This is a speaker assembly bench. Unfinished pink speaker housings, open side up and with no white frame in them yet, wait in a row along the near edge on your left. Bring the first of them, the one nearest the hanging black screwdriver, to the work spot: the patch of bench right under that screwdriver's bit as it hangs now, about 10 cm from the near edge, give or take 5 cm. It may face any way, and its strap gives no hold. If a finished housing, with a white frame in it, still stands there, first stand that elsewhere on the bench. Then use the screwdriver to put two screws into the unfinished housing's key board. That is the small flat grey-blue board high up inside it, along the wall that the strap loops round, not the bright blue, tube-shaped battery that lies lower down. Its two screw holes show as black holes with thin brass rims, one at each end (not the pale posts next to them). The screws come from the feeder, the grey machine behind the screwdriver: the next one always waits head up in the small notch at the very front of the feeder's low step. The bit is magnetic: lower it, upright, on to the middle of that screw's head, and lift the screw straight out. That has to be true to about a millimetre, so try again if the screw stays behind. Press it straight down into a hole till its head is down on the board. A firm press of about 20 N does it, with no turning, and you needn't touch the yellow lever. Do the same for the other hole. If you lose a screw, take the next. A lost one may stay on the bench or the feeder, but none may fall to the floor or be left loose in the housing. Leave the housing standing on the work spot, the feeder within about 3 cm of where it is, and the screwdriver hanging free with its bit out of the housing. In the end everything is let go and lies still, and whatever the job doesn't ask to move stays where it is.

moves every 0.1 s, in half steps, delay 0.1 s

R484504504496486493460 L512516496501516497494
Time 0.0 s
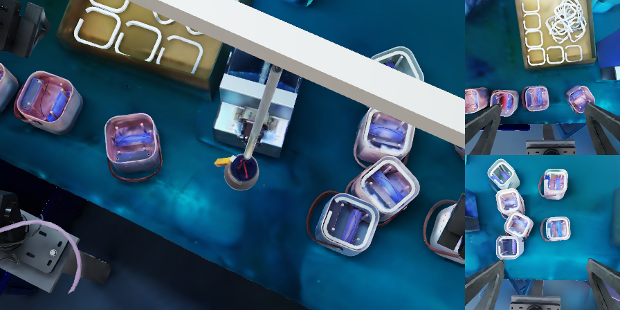C575 R585696275516590541591502459090 L426694349522588541591497458090

R467508510491470487460 L525532492502532495494
R454512512488458481470 L537544488503544492491
R451510509488454479489 L541542488505552488494
R455508504488454477494 L545536491509556487492
R456508502488452475500 L547534492510558484494
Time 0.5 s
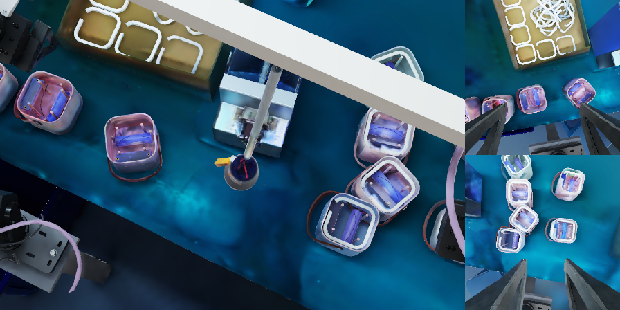C575 R576699278513591539598493483040 L430704346532589533580494440076

R457510499488452475500 L551534490512560483491
R459510498489452474500 L551534490512560483494
R461510497489452474500 L550534488509560482492
R461510497489452474500 L550534488509558482494
R462510499489452474500 L552540488507558483491
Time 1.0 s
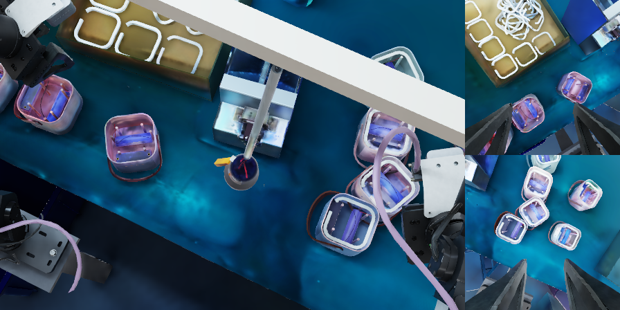C575 R566702279513592537597480516040 L437713344547585522555492417062

R462510496488452472500 L551544486507560483494
R464510495490452471500 L553542485506560481491
R465510493491452473500 L554540482506562481494
R467510492491452473500 L555540479504562482492
R467508492491452473500 L554540478504562482494
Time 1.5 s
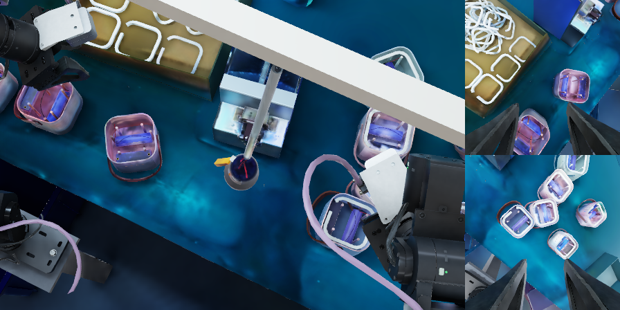C575 R557705280515592535582469547040 L444723343557582507524491403049

R467510492491452473500 L552542474504560480491
R469510491491452473500 L549542473504560480494
R470510488491452473500 L548542471502560481492
R470510488490452471500 L548542471501560479494
R470510488492452470500 L548540471501558479491
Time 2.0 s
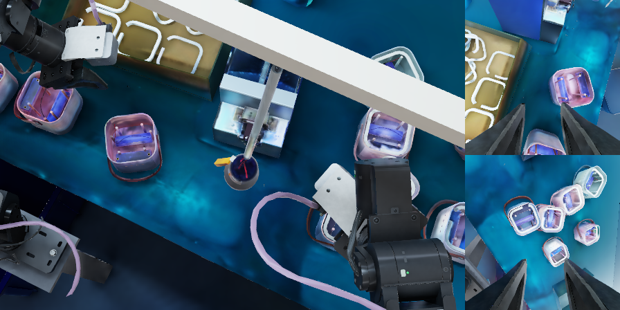C575 R548708279517592535557462573040 L451733340560579487488493401035

R471510487492452470500 L548538471501558479494
R486506489494468479500 L538518477500542482500
R488504490495472480500 L536512482500538482494
R490504489496472482500 L532506484500534482494
R485508487495470480500 L534510483498534483500
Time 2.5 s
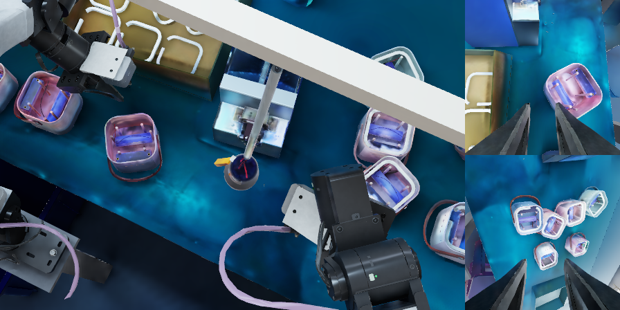C575 R542710278520591536533459585040 L457741338558576473461496408024

R493504490497480486500 L526506480496526487500
R496502491498484487500 L521502480494522487494
R498500492498486487500 L521498483494520487494
R495502489498484487500 L521500480492518488500
R496502488496484488500 L521502476488518490500
